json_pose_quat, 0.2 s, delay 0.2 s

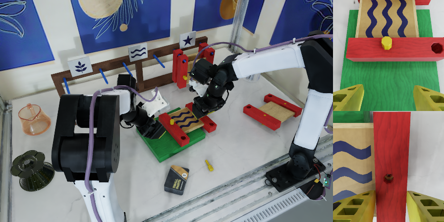R 316 -127 52, 22 11 -97, 16 -98 -8, 33. L 306 63 84, 8 -62 -78, -99 -13 0, 54. Camera -200 257 693, 65 -29 -70, -41 -91 0
{"right": {"position": [0.316, -0.127, 0.052], "rotation": [0.047, -0.989, -0.073, -0.117], "gripper": 0.033}, "left": {"position": [0.306, 0.063, 0.084], "rotation": [0.220, 0.709, -0.621, 0.252], "gripper": 0.054}}

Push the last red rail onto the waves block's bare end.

{"right": {"position": [0.316, -0.127, 0.064], "rotation": [0.050, -0.989, -0.071, -0.119], "gripper": 0.000}, "left": {"position": [0.272, 0.053, 0.134], "rotation": [0.157, 0.625, -0.726, 0.240], "gripper": 0.043}}
